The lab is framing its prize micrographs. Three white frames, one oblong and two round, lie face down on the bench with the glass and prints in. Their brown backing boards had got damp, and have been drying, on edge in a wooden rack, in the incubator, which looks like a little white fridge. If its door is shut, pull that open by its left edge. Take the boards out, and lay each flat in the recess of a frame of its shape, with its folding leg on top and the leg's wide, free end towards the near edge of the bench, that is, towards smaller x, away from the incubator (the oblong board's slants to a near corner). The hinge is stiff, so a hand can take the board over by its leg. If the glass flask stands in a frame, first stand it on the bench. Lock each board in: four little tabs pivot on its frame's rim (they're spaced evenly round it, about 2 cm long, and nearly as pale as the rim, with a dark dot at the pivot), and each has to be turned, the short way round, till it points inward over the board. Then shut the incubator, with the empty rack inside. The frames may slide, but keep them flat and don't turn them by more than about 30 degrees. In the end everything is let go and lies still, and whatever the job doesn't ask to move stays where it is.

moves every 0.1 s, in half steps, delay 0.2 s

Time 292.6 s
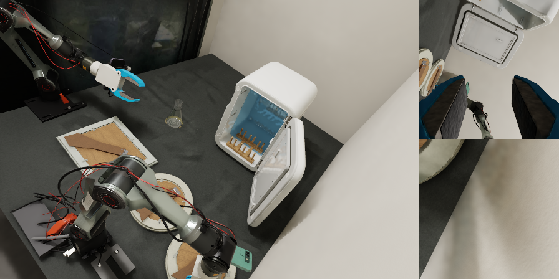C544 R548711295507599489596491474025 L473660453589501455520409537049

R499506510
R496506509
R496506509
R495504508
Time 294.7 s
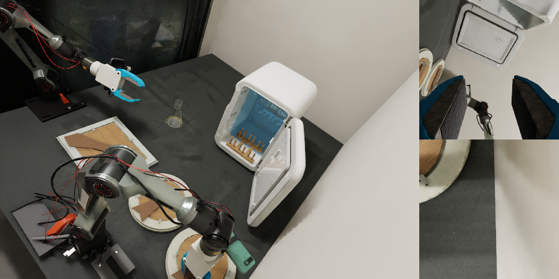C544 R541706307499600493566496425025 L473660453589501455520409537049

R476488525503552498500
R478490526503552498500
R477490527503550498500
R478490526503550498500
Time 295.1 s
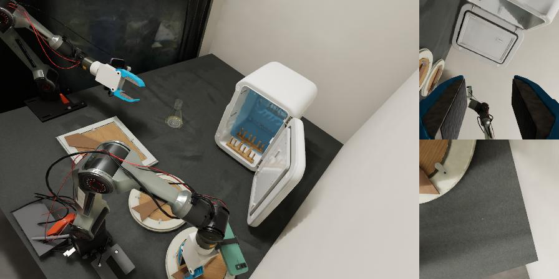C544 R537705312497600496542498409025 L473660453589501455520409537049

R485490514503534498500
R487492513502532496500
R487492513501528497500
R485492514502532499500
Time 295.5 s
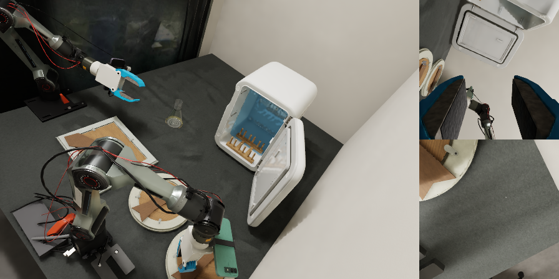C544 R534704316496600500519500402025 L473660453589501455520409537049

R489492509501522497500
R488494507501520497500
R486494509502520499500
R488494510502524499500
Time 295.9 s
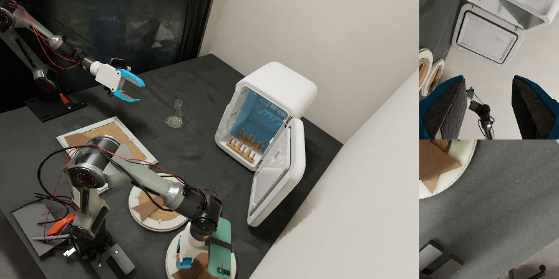C544 R533704318496600502505502400025 L473660453589501455520409537049

R488494510501524497500
R490494506501516497500
R494494502499508498500
R498494497
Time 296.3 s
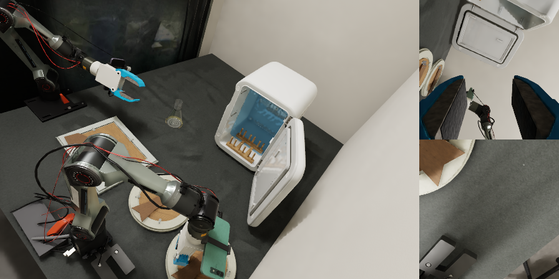C544 R531704320496600503492503400025 L473660453589501455520409537049

R498494497
R498494497
R497494495
R498496497
R498498497
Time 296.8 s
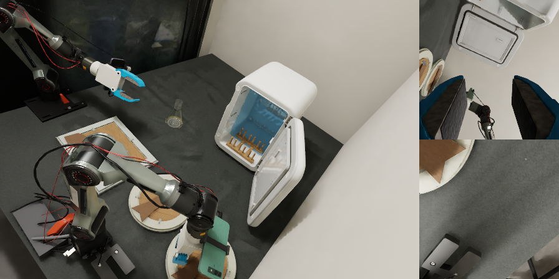C544 R531703321496600504490503401025 L473660453589501455520409537049

hold
hold
R491500508502516499500
R486498519504532500500
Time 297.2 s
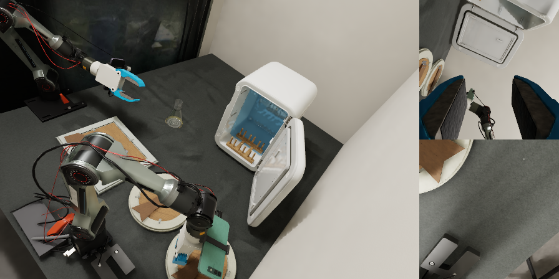C544 R530703320496600503490503401025 L473660453589501455520409537049

R481500526507546500500
R482500528507550500500
R483500530507550500500
R486500530507548500500
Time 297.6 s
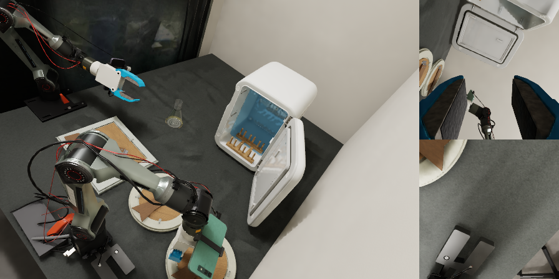C544 R528703323497600505473504404025 L473660453589501455520409537049

R489508524506540498500
R491516520504534500500
R496524512503520498500
R502526506502510499500
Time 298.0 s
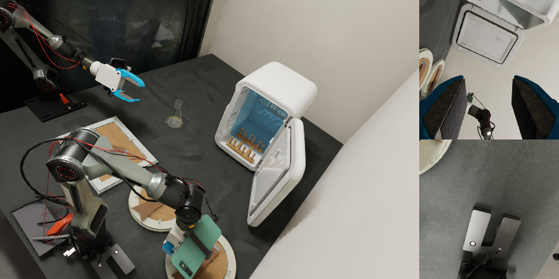C544 R524703327498600509449507414025 L473660453589501455520409537049

R506522501
R506520501
R504520502
R501522502
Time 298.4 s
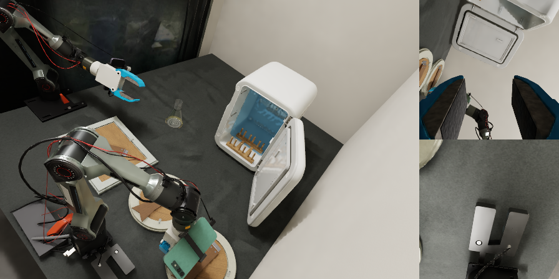C544 R524707328499600510444508418025 L473660453589501455520409537049

R501524502
R501520502
R501516502
R501510502
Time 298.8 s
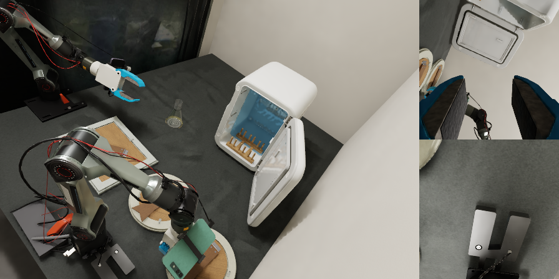C544 R524709328500600510444508418025 L473660453589501455520409537049

R502508503
R501508502
R499508503
R501506502
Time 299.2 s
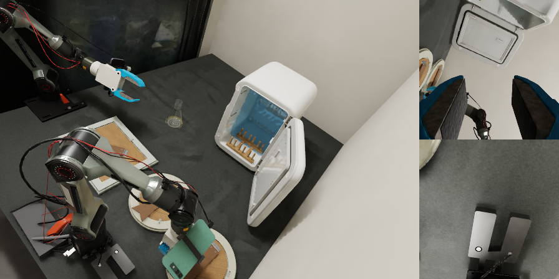C544 R524710328500600509444508418025 L473660453589501455520409537049

R501504502
hold
hold
hold
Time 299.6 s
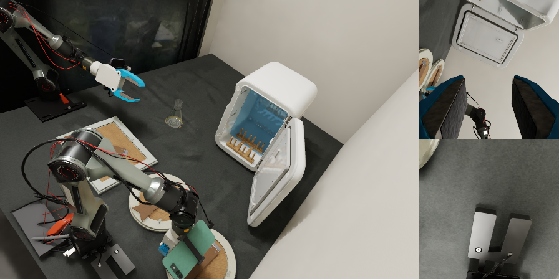C544 R524711328499600510444507418025 L473660453589501455520409537049

hold
R502506503
R503510505
R503510505
R500506504
R500504504
R500504504
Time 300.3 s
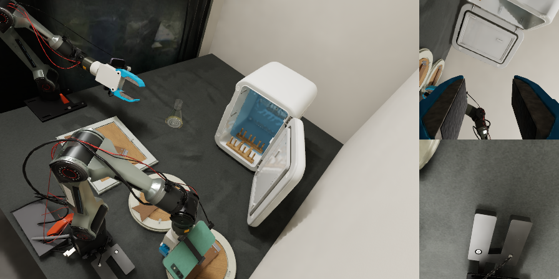C544 R524712328499600510444507418025 L473660453589501455520409537049

R504504502
R507504500
R508504497
R511504495
R510504494502498499500
R512504493500494500500
R511504491500482500500
R510504489500474500500
R507504489500466500500
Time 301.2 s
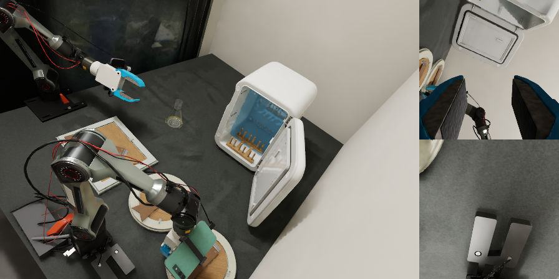C544 R525711328499600510445508417025 L473660453589501455520409537049

R504504488500464500500
R506504487498462501500
R506504487498462501500
R507504489498468501500
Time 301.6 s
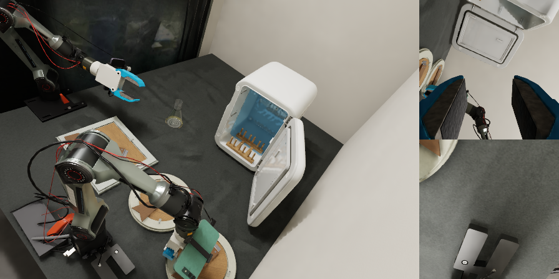C544 R526711327498599510462508408025 L473660453589501455520409537049

R506504491500472500500
R508504495500482500500
R511504498500490500500
R512504500
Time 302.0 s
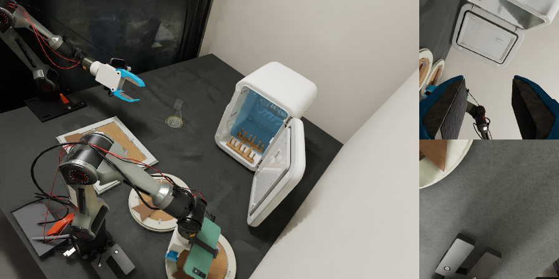C544 R527712326496600509479508402025 L473660453589501455520409537049

R513504501
R514504500
R515504502
R514504503
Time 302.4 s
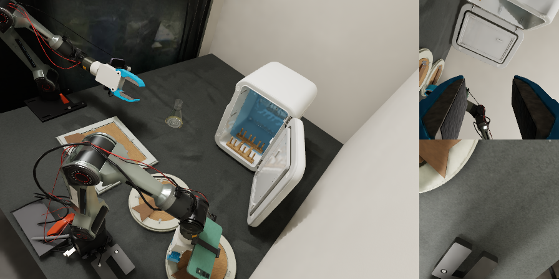C544 R528712326496600509482508402025 L473660453589501455520409537049

R515504505
R513504506
R513504506
R509502504
